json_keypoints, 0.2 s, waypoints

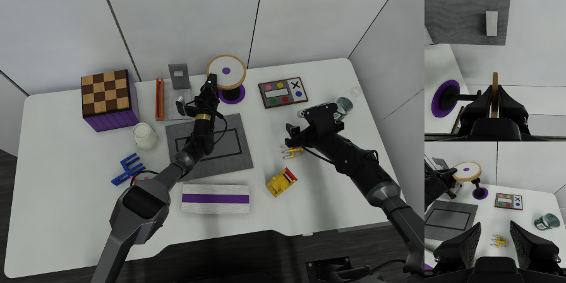R 399 -263 176, 72 15 -68, 22 -98 1, 58. L 595 -47 137, 96 -28 0, 0 0 100, 10. Camera 109 12 860, 36 -4 -93, -12 -99 0
{"right": {"points": [312.8, -280.7, 258.1, 390.3, -224.6, 175.8, 407.2, -300.9, 176.8]}, "left": {"points": [479.6, -13.8, 136.9, 595.0, -46.8, 152.5, 595.0, -46.9, 122.1]}}

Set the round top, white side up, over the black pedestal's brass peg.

{"right": {"points": [312.9, -280.8, 258.1, 390.4, -224.4, 175.8, 407.4, -301.2, 176.9]}, "left": {"points": [484.2, -26.6, 122.4, 599.4, -60.7, 130.6, 599.2, -60.5, 110.6]}}
